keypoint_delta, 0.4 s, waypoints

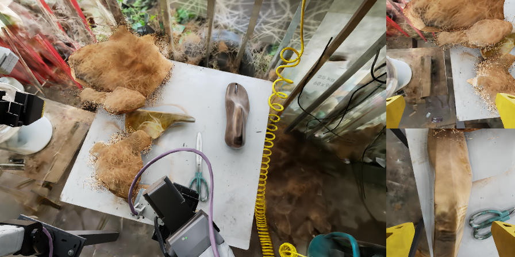R -55 656 45, -26 94 24, 35 -14 92, 79. L -365 454 251, 16 87 46, 95 0 -31, 94. Camera 762, 0 93 38, 100 0 0

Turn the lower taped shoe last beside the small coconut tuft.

R486553508499499506492497499
